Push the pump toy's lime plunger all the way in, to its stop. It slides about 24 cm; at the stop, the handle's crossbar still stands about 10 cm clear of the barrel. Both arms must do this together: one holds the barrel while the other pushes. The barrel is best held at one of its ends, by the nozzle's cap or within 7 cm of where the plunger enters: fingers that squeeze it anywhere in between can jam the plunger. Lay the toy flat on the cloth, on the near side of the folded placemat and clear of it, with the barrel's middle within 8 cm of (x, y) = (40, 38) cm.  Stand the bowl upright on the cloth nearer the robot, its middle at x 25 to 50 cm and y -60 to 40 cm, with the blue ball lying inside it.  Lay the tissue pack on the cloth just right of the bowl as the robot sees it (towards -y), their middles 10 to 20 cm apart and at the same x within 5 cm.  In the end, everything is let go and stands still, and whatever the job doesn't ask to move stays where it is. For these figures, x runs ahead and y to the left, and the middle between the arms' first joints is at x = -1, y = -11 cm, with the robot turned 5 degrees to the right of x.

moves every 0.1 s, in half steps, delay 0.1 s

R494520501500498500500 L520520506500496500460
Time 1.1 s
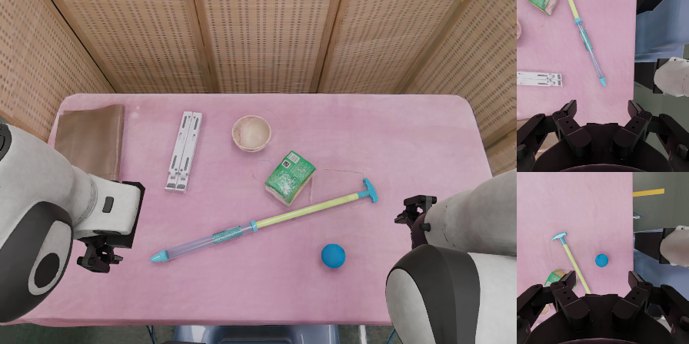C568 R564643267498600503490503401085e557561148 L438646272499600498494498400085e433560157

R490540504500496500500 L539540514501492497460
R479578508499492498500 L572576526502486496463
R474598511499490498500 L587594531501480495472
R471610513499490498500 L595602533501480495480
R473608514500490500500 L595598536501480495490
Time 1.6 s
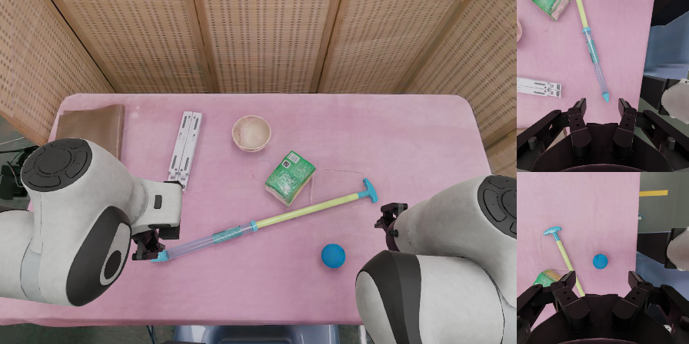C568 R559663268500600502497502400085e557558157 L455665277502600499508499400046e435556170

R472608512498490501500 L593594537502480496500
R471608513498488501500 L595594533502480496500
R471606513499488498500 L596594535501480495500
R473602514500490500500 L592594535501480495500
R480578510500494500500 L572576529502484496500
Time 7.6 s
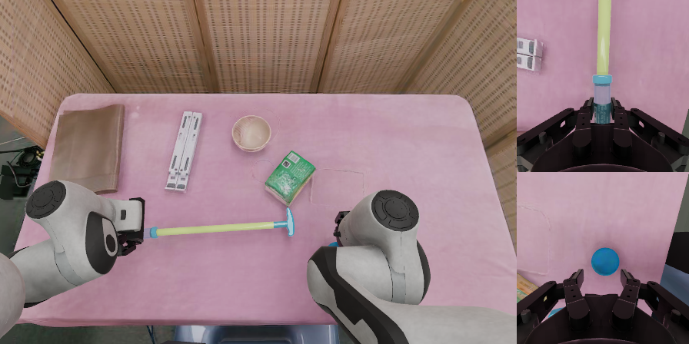C568 R552699274500600498508498400065e557554196 L417706284508600502510501400027e430556212

R505538497502500499515 L421546520498508501490
R503560501502500499506 L467550511
R503568501 L490540506
R501554502 L503516501
R501536502 L501504502
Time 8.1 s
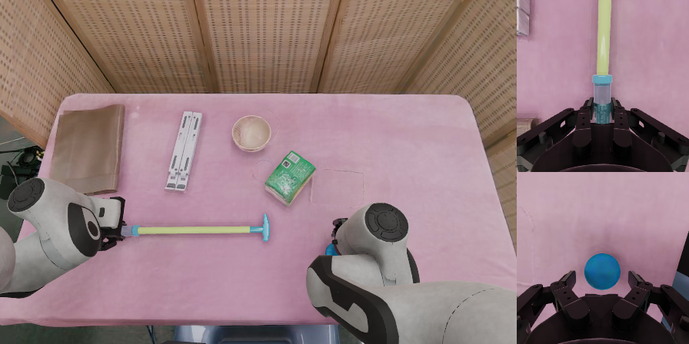C568 R552713273500600498508498400085e558557208 L404716287508600501505500400027e423561224

R502512503500500500460
R503504501500500500460
R503500501500500500460
R502500499500500500460
R502500499500500500460
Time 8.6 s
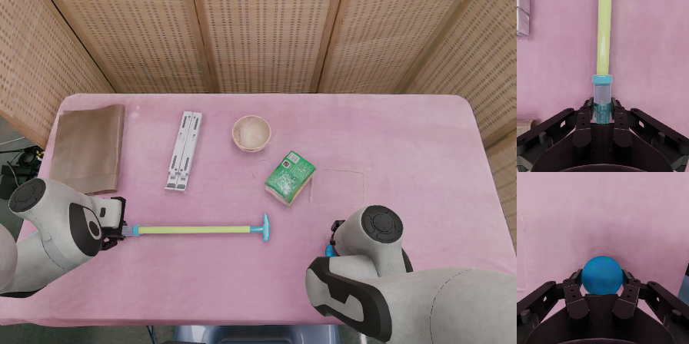C568 R552715273500600498508498400052e558558213 L404716288508600501505501400027e423562225

R502500499500500500460
R502500499500500500460
R499470503500500500460
R499440505
R475412539
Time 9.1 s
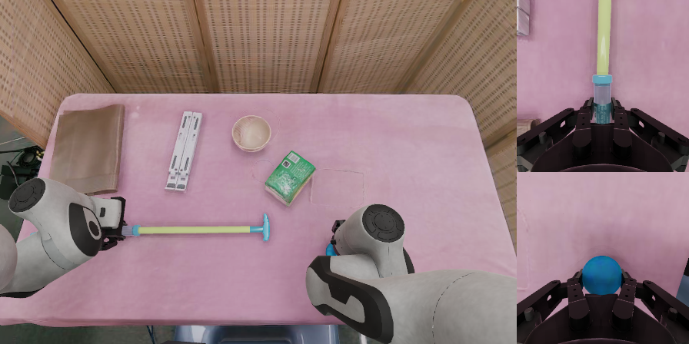C568 R553709274500600498508498400053e557558211 L404716287508600501505501400027e423562225

R451414570500502500490
R428452605
R427484615498504501490
R427504619
R427498619499504498490
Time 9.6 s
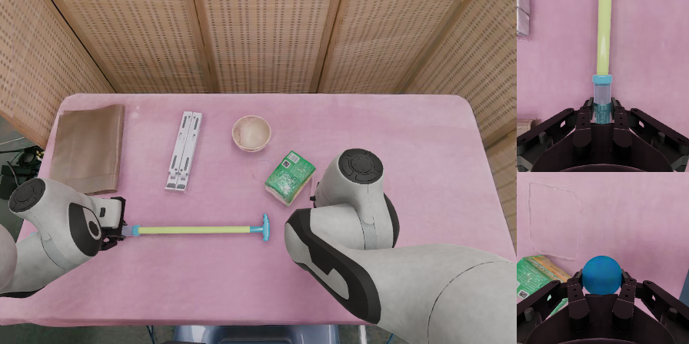C568 R538698296499600499506499400053e555558211 L404716287508600501505501400027e423561225

R425490619
R425494619
R427498619499504498490
R427496619
R426492620
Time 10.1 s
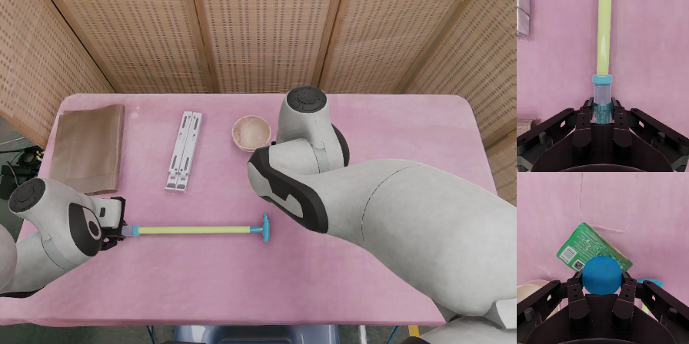C568 R518697327499600498504499400053e549571233 L404716287508600501505501400027e423561225

R427494622499502498490
R429496621499504498490
R431496617
R459494572
R472496550
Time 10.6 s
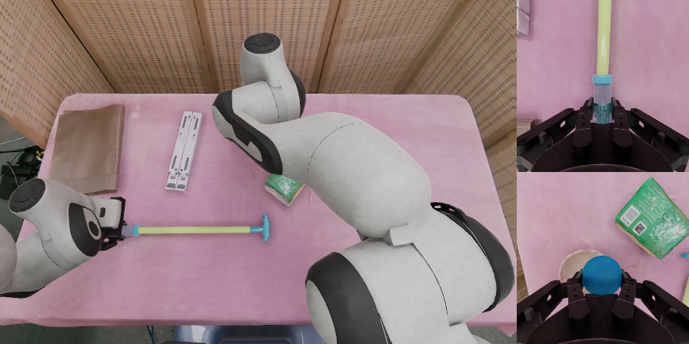C568 R498696358499600498502498400053e540594251 L404716287508600501505500400027e423561225

R475494548501502497490
R477496540
R491502515
R504498500
R505494501
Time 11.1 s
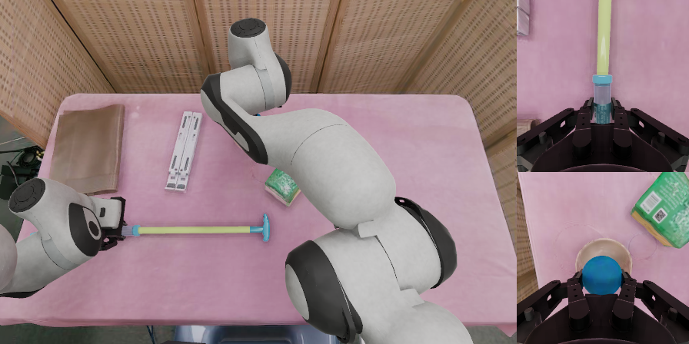C568 R495695364499600498502498400053e537605256 L404716287508600501505500400027e423561225

hold
hold
hold
hold
hold
hold
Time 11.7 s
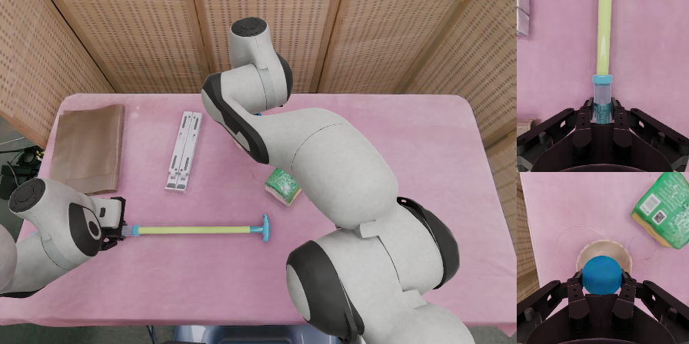C568 R495695364500600498502498400053e537605256 L404716287508600501505500400027e423561225

hold
R497520495
R495542491
R495562491
R496564498
R499548503
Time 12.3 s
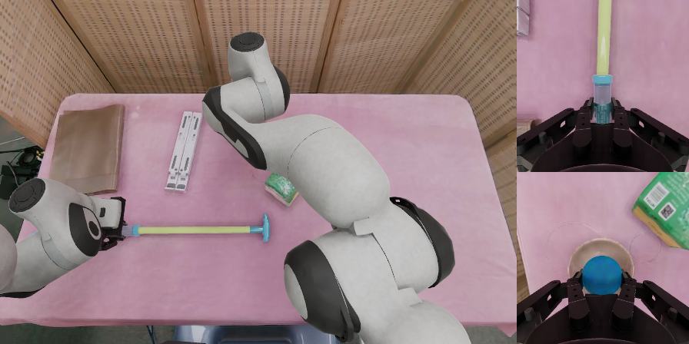C568 R494706362500600498502498400053e536607257 L404716287508600501505500400027e423561225

R499534503
R499514503500502500514
R498504501500500500512
R499498503500500500512
R499500503500500500506
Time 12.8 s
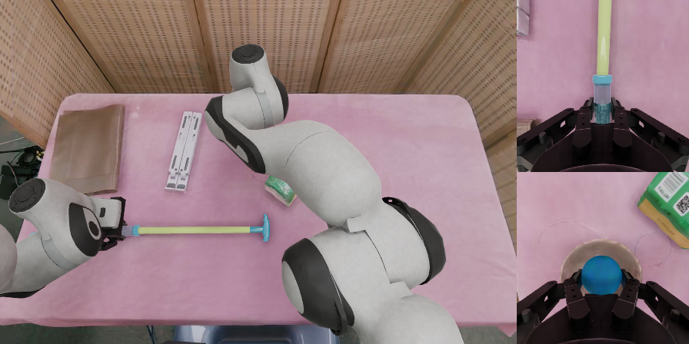C568 R494711362500600498501498400064e536610257 L404716287508600501505500400027e423561225

hold
hold
hold
hold
hold
hold
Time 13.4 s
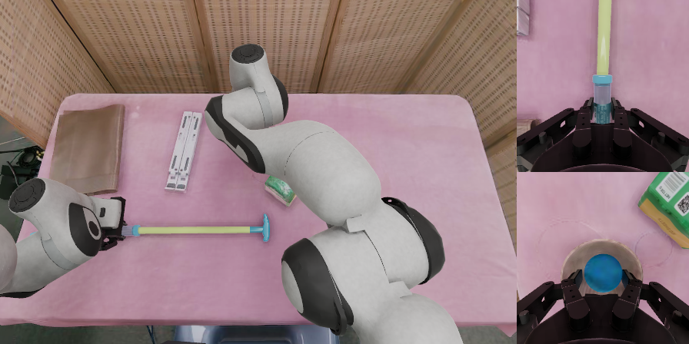C568 R494711362500600498501498400064e536609257 L404716287508600501505500400027e423561225

hold
R500472500
R500446500
R511422468
R519424435499500503500
R532458391500500507460
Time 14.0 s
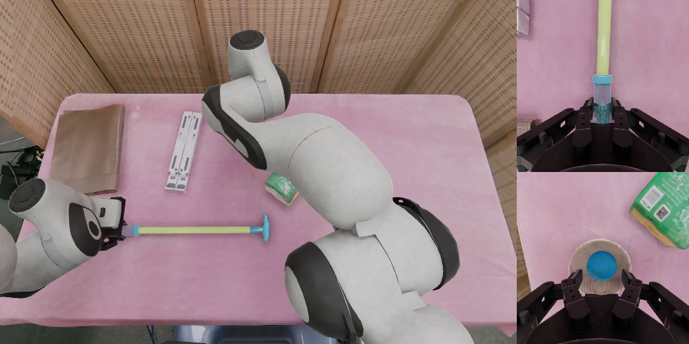C568 R495697357500600498501498400064e538598252 L404716287508600501505500400027e423561225

R537484377502500511460
R542502365502500511460
R538496367502500511463
R536490370501500509473
R535492373501500509483
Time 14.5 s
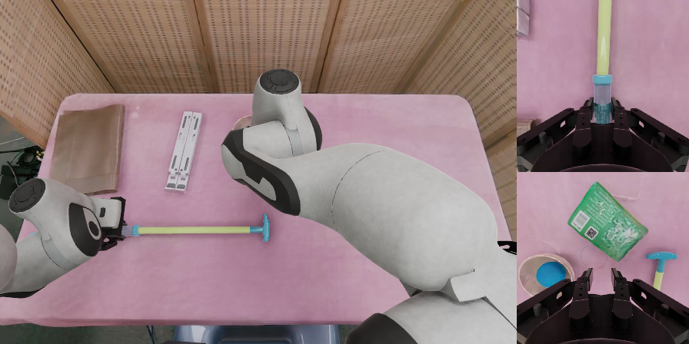C568 R505694325492600498500498400021e547571232 L404716287508600501505500400027e423561225

R537496372501498509493
R537494372501498509500
R535522380501500509500
R531552390504500510500
R519592432502500508500
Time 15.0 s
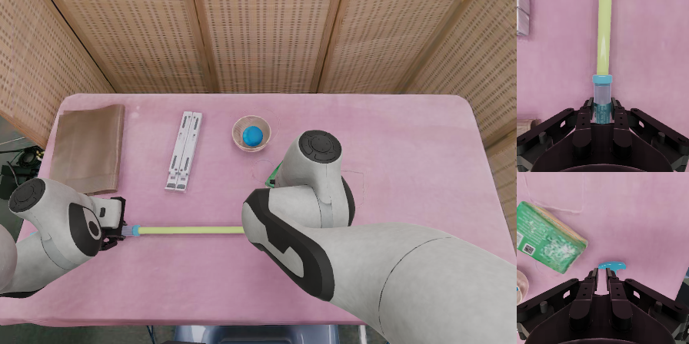C568 R514698293484599497501497400014e551560216 L404716287508600501505501400027e423561225

R511606468
R497582499
R497554502
R498512501
hold
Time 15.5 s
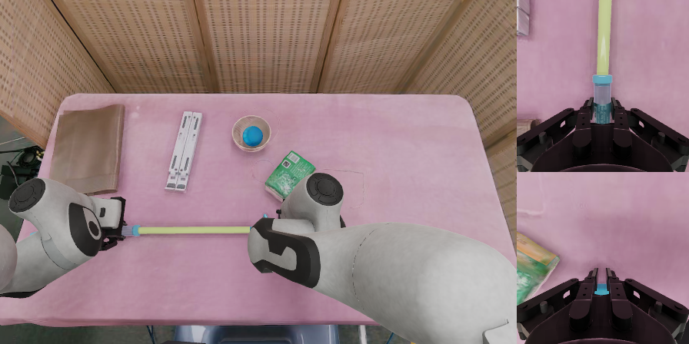C568 R516715289483599498501498400014e550565225 L404716287508600501505501400027e423561225

hold
hold
hold
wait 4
R471504499
R443508499
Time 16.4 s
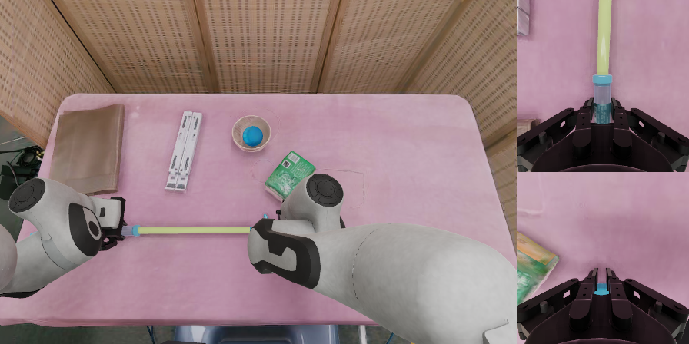C568 R515715289483598498501498400014e550565225 L404716287508600501505501400027e423561225

R407508501
R396504502
R391502501 L504500500
R391502501 L504500500
R393502502
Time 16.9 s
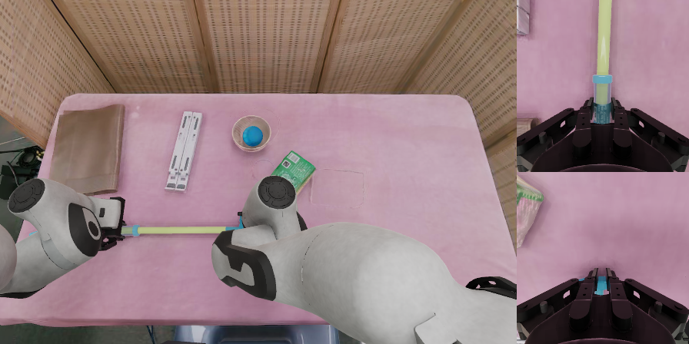C568 R488716288482598498501498400014e540569227 L404716287507600501505501400027e423561225

R394502504
R392502503
R392504503
R400504505
R410504506
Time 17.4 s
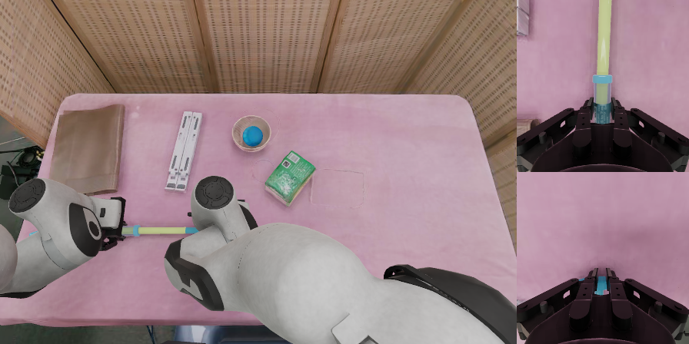C568 R460716288482598498501498400014e529574229 L404716287508600501505501400027e423561225

R440502506
R461504505
R475504506
R472504503
R480502503
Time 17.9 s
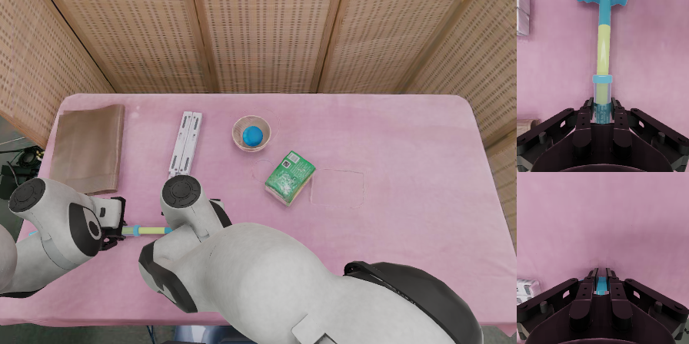C568 R450716288483599498501498400014e523578230 L403716287508600501505501400027e423561225

R485502502 L504502500
R489500502 L507502500
R489500502 L507502500
R489500502 L507502500
R489500502 L507502500
R489500502 L507502500
R489500502 L507502500
R509498504 L507502500
R530496503 L507502500
R558464502502500499512 L504502500
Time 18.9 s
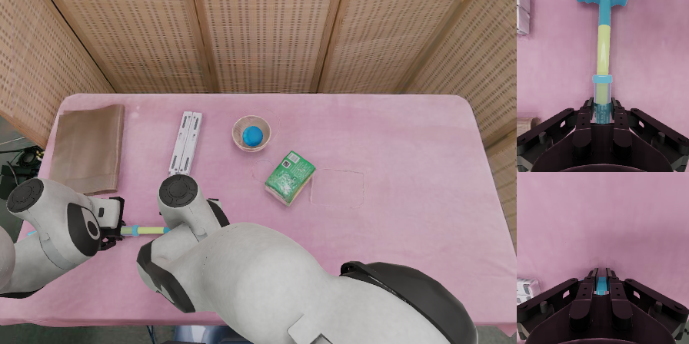C568 R452716288483599498501498400014e525576228 L405716287508600500504500400027e422561225

R573436500501500497512 L494500501
R578422513499500494509 L493504500500498500521
R580432528498500492500 L498508501500500500521
R589462549500500493500 L498478501500500500521
R594476555500498493500 L494446501502500499513
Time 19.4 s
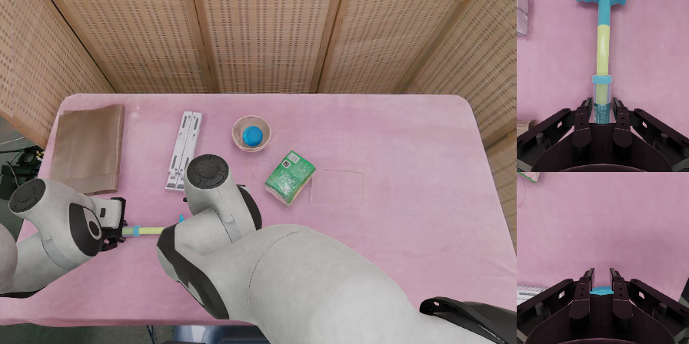C568 R473699295487599498500498400026e535567222 L404715287508600501505500400043e424560222

R596486554500498493500 L508406514502508499505
R595484557499500491500 L523392523503516501500
R595484559499500491500 L566432558505528501473
R594484558499500491500 L594474581507536500473
R593484560500500493500 L611508594508540498476
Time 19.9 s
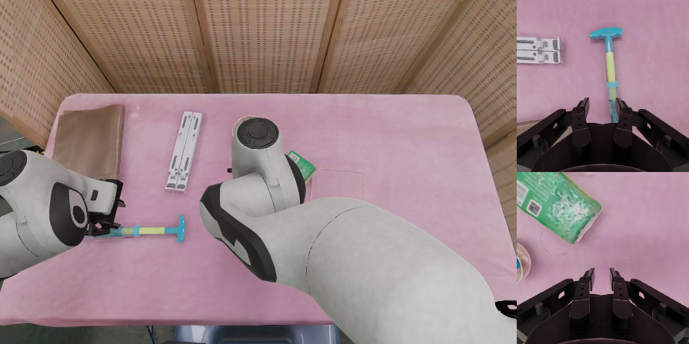C568 R498695310493600498500499400026e542565223 L416695298508600504485505401036e430556211

R594486558500498493500 L603502596511540498485
R591486557499498494500 L594494593511538498494
R588488556498500492500 L598496592509538499500
R568490545499500494500 L601500593509538499500
R548494532 L601498596509538499500
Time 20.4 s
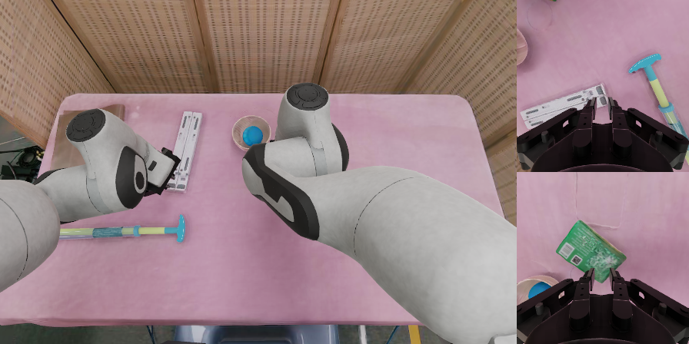C568 R522691324498600498501498400026e547566227 L444695323512599509449514415021e433561226

R519498512 L599496594509540499500
R507500503 L601498593507540500500
L599498594506538499500
L598496592508538498500
L576498575506530499500
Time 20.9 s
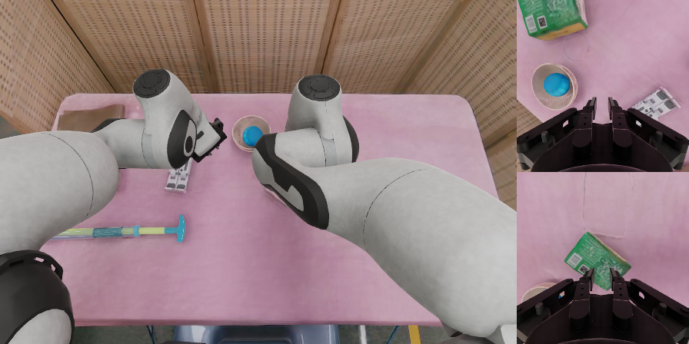C568 R524691326499600498501498400026e548567228 L472693346518598512422522441021e437570240

L555500556505522501500
L523502526501510502500
L505500509
L493502500
L496502500
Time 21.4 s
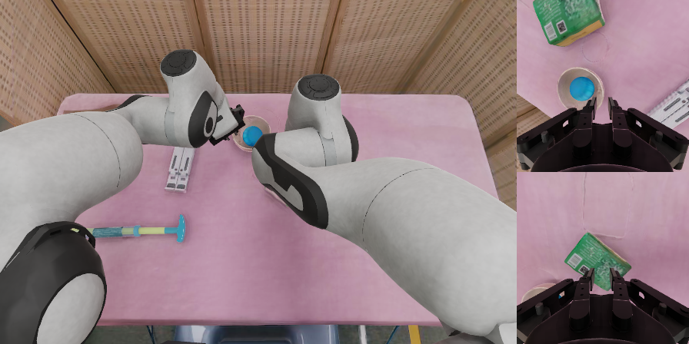C568 R524691326499600498501498400026e548567228 L480693353519598512417522449021e439576247

hold
hold
R494526501 L506522506
R487554501 L512544512
R488568503 L515562517
R494560501 L512562516
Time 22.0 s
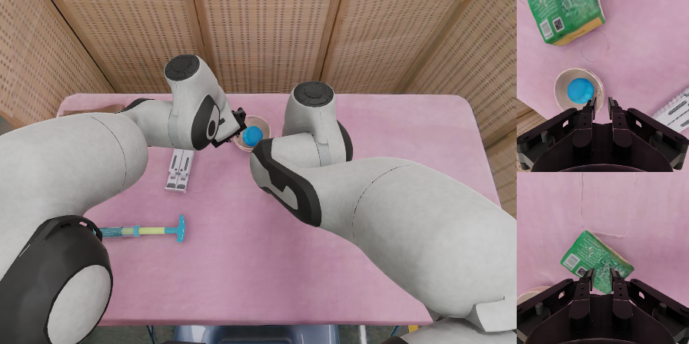C568 R522701326499600498501498400026e547570232 L481700354519597512417522449021e439579250

R501534502 L507546512
R501522502 L506536510
R500510500 L502520508503500501479
R500506500 L499510505503500501479
L497502502500500500483
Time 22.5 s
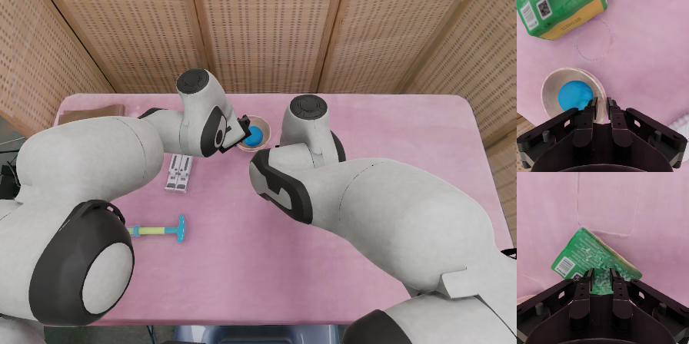C568 R523706326500600498501498400026e545573235 L483708356519597513417523449008e440585255

L498500501498500501492
L500500500500500500493
L501500502500500500493
L500502500500500500493
hold
